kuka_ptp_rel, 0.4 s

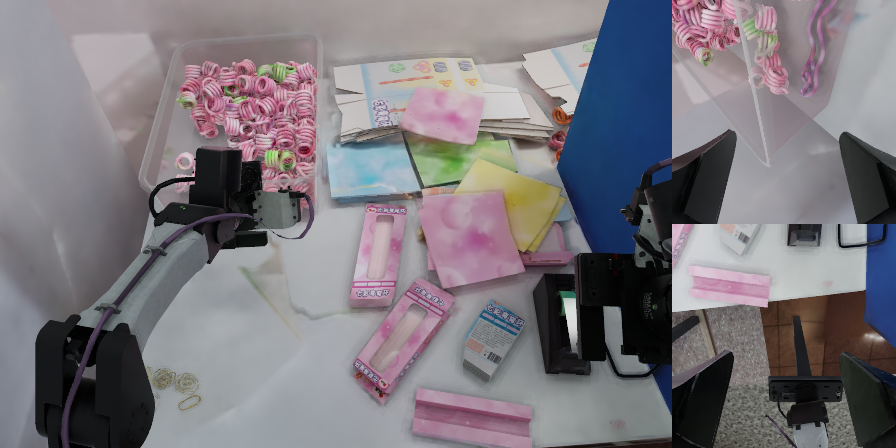R joints 13 86 110 -87 6 12, 274 -258 303, 47 0 -88, -2 -100 -1, 87. L joints -9 128 110 -24 -12 82, 606 278 147, 75 8 -66, -66 -3 -75, 86. Camera 6 -7 855, 61 9 -79, 5 -100 -7

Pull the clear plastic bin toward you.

L: PTP_REL {A1 0.03, A2 0.20, A3 0.59, A4 -0.50, A5 -0.04, A6 -0.38}
L: GRIP(87.0)
